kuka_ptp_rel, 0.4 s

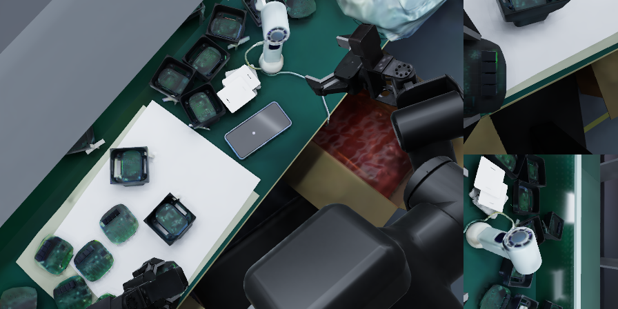R joints 22 -12 -28 -152 -1 69 41, 360 -328 191, 79 22 -57, 27 -96 0, 107. L joints 50 69 6 -143 -13 27 -57, 169 227 51, -6 -37 -93, -98 17 -1, 76. Camera 167 46 1052, 15 -11 -98, -59 -81 0

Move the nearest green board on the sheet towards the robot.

L: PTP_REL {A1 -31.92, A2 -3.02, A3 -28.69, A4 5.83, A5 -10.91, A6 -16.75, A7 -16.75}
L: GRIP(64.7)
